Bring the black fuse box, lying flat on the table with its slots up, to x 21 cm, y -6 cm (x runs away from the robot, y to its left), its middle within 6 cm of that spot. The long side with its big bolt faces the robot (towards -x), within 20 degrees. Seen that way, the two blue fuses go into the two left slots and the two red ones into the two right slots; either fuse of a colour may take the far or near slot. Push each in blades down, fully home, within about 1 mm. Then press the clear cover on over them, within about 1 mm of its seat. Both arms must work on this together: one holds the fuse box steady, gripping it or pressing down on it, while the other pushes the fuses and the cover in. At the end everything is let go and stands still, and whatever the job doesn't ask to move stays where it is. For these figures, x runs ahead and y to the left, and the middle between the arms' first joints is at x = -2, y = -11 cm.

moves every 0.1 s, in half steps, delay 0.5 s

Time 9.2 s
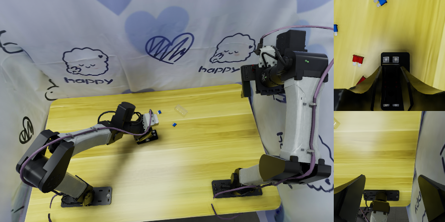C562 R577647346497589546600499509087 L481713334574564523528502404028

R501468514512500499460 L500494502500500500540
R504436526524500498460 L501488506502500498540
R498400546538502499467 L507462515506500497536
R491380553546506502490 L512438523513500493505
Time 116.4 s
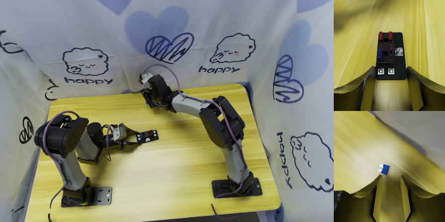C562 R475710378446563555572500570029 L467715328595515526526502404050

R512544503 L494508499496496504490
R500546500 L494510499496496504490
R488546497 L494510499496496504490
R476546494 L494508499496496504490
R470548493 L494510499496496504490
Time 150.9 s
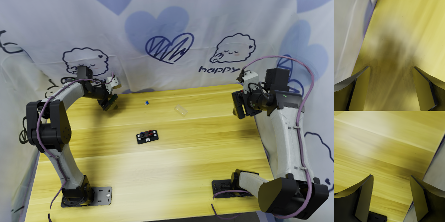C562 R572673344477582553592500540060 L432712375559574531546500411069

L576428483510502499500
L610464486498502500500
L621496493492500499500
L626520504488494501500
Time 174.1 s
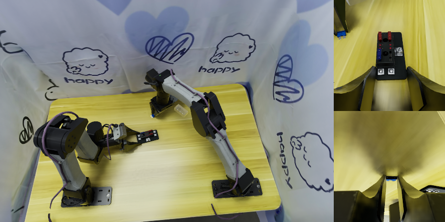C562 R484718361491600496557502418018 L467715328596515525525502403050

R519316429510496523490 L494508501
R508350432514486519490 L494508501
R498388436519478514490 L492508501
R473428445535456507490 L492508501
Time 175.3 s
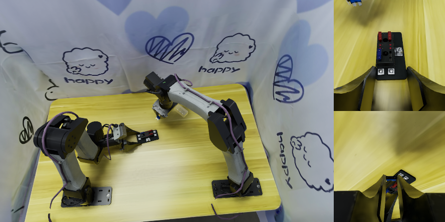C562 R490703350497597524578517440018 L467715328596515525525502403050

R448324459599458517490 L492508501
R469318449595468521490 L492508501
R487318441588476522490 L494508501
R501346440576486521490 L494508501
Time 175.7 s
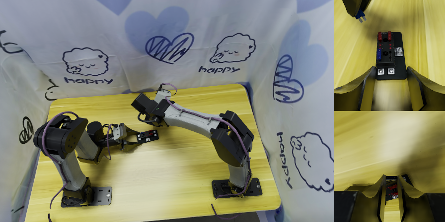C562 R482702346489580559596525484018 L467715328596515525525502403050

R507370442564492520490 L494508501
R482408458547494518490 L494508501
R458434472532494519490 L492508501
R435482486519494514490 L494508501
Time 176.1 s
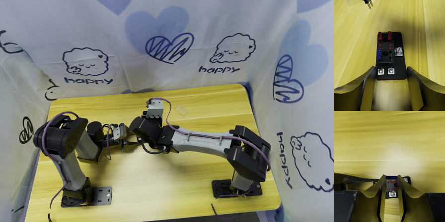C562 R479691338477550583597519516018 L467715328596515525525502403050

R425538489508492503490 L494508501
R423558487502488500490 L494508501
R421546485500486504490 L494508501
R433510484499486514490 L494508501
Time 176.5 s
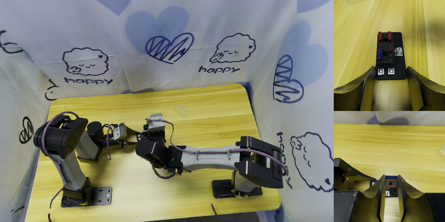C562 R481684331475525594597509523018 L467715328596515525525502403050

R442486481500486520490 L494508501
R456472478500486520490 L494508501
R464472477498486518490 L492508501
R466470475499484516490 L492508501
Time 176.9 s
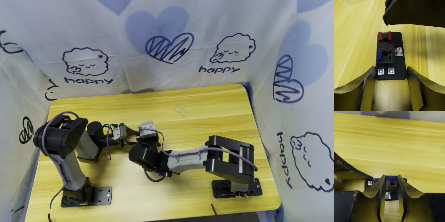C562 R477700332481524595598496521018 L467715328596515525525502403050

R466470475499484516490 L494508501
R468470475499484516490 L494508501
R468470475499484514490 L494508501
R468470475497484514490 L494508501
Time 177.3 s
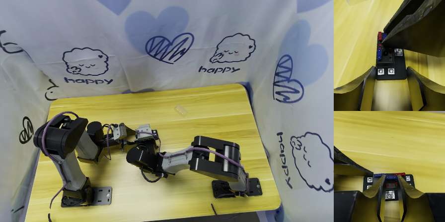C562 R475707333482524595598493520018 L467715328596515525525502403050

R468470475497484514490 L494508501
R470472477497486512490 L494508501
R477472486497488512490 L494508501
R485472493499492510490 L494508501
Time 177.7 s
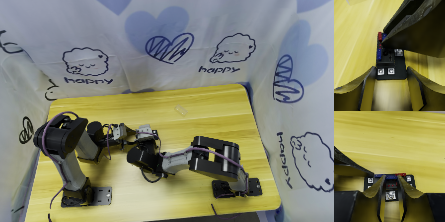C562 R475707333481524595598495520018 L467715328596515525525502403050

R490474497499496508490 L494508501
R494484499 L494508501
R498494500 L494508501
L492508501
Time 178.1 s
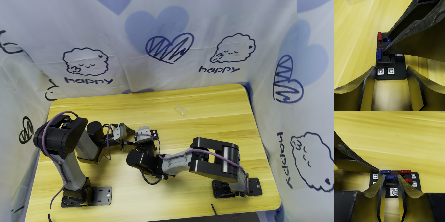C562 R472707330477524594597496524018 L467715328596515525525502403050

L494508501
R500504500 L494508501
R500506500 L492508501
R500512500 L494508501
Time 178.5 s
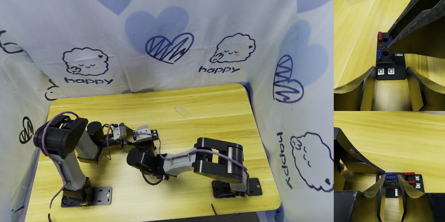C562 R471703330474524593596500527018 L467715328596515525525502403050

R500516500 L494508501
R500518500 L494508501
R500522500 L494508501
R502522498 L494508501
R502524498 L492508501
R504524498 L494508501
R504526500 L494508501
R504526500 L494508501
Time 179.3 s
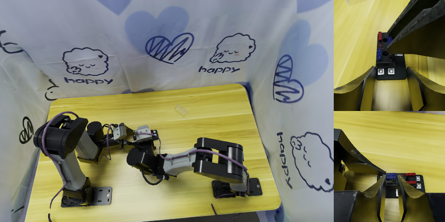C562 R471703330473523594596501527018 L467715328596515525525502403050

R506526501 L492508501
R506522501 L494508501
R506512501 L494508501
R502504500 L494508501
L494508501
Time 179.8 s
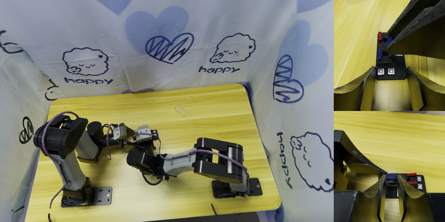C562 R470703330473523593596502528018 L467715328596515525525502403050

L492508501
L494508501
L494508501
L492508501
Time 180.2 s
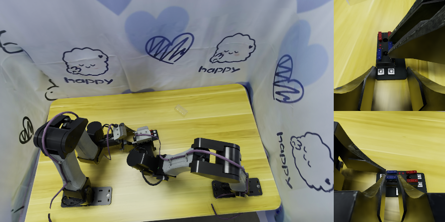C562 R471705330473524593596500528018 L467715328596515525525502403050

R502500500 L494508501
L494508501
R502502502 L492508501
R502506500 L492508501
R502506500 L494506501
R502506500 L494508501
R500506500 L494508501
R500506500 L494508501
R500508500 L492508501
R500508500 L492508501
R500506500 L494508501
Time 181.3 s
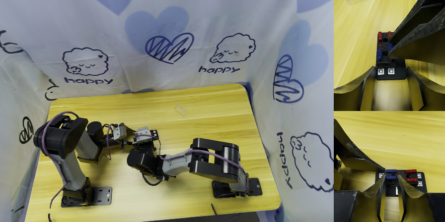C562 R471707330474524593596500527018 L467715328596515525525502403050

L494508501
L494508501
L494508501
L492508501
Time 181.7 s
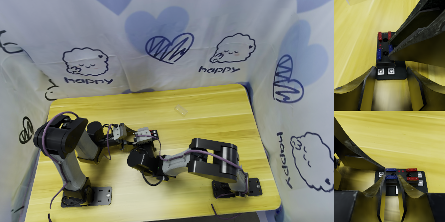C562 R471708330474524593596500527018 L467715328596515525525502403050

L494508501
L494508501
L492508501
L492508501
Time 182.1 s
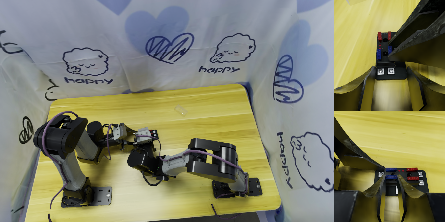C562 R471708330474524594596500527018 L467715328596515525525502403050

L494508501
L494508501
L494508501
L492508501
R500504500 L494508501
R500506500 L494508501
R500508500 L494508501
R500508500 L494508501
R502512498498498496490 L494508501
R504518496497496494490 L492508501
R506522497497496492490 L492508501
R509528495495496488490 L494508501
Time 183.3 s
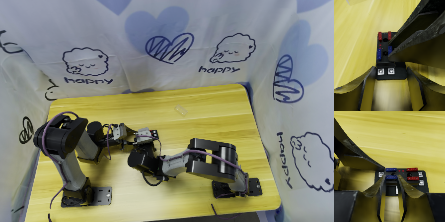C562 R471708330474523594596500527018 L467715328596515525525502403050

R507528495495496488490 L494508501
R507526495495496488490 L494508501
R507526495495496488490 L494508501
R507526495495496488490 L494508501
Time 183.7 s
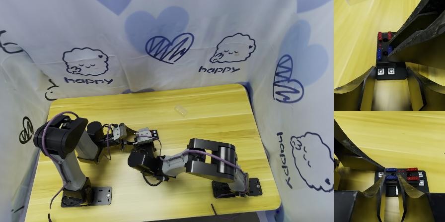C562 R471709330474523594596501526018 L467715328596515525525502403050

R507526495495496488490 L492508501
R507526495495496488490 L494508501
R506522497497496488490 L494508501
R506520497497496490490 L494508501
R506520497497496490490 L494508501
R506520497497496490490 L494508501
R506518497497496490490 L494508501
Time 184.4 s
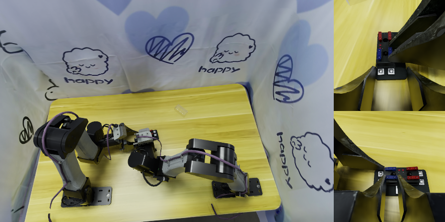C562 R471709330474523594597501526018 L467715328596515525525502403050

R506518497497496490490 L494508501
R506518497497496492490 L494508501
R506516497497496492490 L494508501
R506516497497496492490 L494508501
R506518497497496492490 L494508501
R506516497497498492490 L494508501
R506516497497498492490 L494508501
R506516497497498492490 L494508501
R506516497497496492490 L494508501
R502502498498498498514 L494508501
R496486500500500504514 L494508501
R496470502499500506512 L494508501
R500456504501502506500 L494508501
R506418503503502512500 L494508501
R510380503504502520500 L494508501
R516340503507504535500 L494508501
R516302505511506551500 L494508501
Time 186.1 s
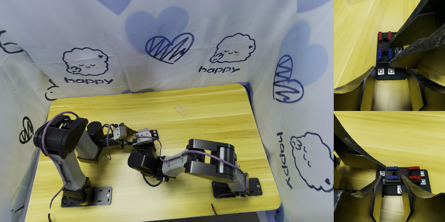C562 R470709329473523594596501527030 L467715328596515525525502403050

R509292511513510559500 L494506501
R509300517511512559500 L494508501
R509366531502518542500 L494508501
R510420545495522530500 L494508501
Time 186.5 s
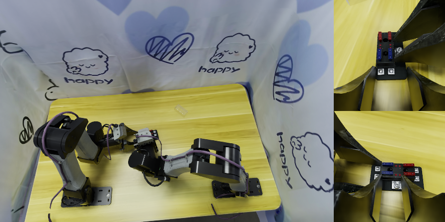C562 R473708328473528592595495530030 L467715328596515525525502403050

R512444565487532527500 L494508501
R517452582483538529500 L494508501
R522458588481544530500 L494506501
R530464585479548530500 L494508501
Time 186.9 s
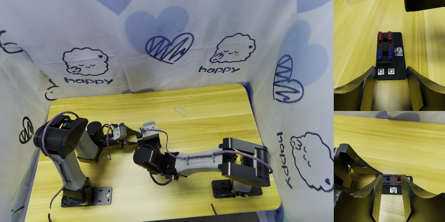C562 R476690327469524592595505530030 L467715328596515525525502403050

R541462580481552530500 L494508501
R547458577483554531500 L494508501
R560452572487558529500 L494508501
R566448568489560529500 L494508501
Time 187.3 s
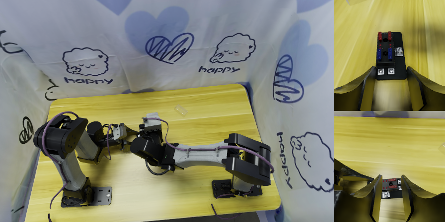C562 R480691335481534592598506518030 L467715328596515525525502403050

R575442563491562527500 L494508501
R581438560494564526500 L494508501
R585438554496566522500 L494508501
R586442548498566518500 L492508501
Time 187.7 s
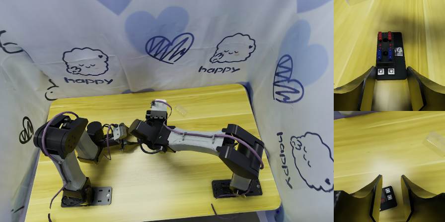C562 R489695345502549587600507494030 L467715328596515525525502403050

R570464545501560512500 L494508501
R556484543503554508500 L494508501
R526508543506538505500 L494508501
R504518545510526503500 L494508501
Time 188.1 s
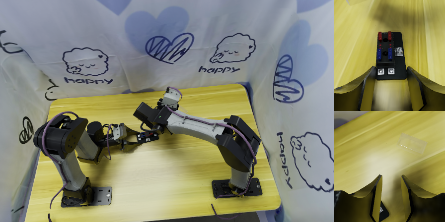C562 R502695352525560576593508464031 L467715328596515525525502403050

R494518540514516501500 L494506501
R493512535516510501500 L494508501
R493488537520508506500 L494508501
R490468539523506510500 L494508501
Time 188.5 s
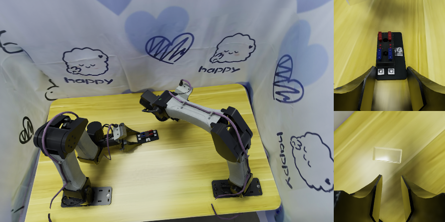C562 R513698356545567559579500439031 L467715328596515525525502403050

R488458541525504512500 L494508501
R488456541525504512500 L494508501
R488456541525504512500 L494506501
R488456541525504512500 L494508501
